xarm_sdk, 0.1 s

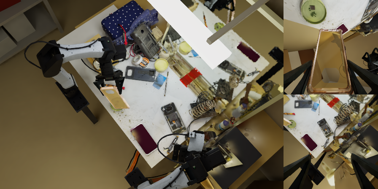R 250 -289 258, 33 36 -87, 71 -70 -2, 97. L 152 131 170, -38 -75 -55, 69 -62 38, 87. Camera 22 -255 1338, 19 24 -95, 79 -62 0
right.set_servo_cartesian([249.8, -288.7, 257.9, -178.9, -29.1, 44.8])
right.set_gripper_position(843)
left.set_servo_cartesian([152.2, 131.4, 170.4, 145.4, 48.2, 20.6])
left.set_gripper_position(752)

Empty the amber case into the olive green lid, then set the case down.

right.set_servo_cartesian([249.9, -288.5, 258.0, -179.0, -29.1, 45.0])
right.set_gripper_position(850)
left.set_servo_cartesian([150.9, 116.2, 187.4, 152.5, 37.2, 19.3])
left.set_gripper_position(694)
